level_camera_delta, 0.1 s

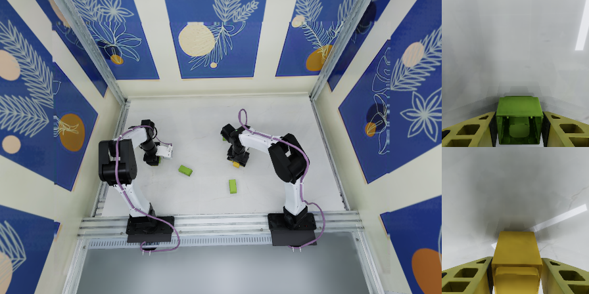R 71 938 457, 0 100 -1, 89 -1 -45, 36. L -341 947 481, -1 100 -1, 1 -1 -100, 36. Camera 965, -1 86 51, 100 1 0

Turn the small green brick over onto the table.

R500500500500500500464 L501500501500500500530
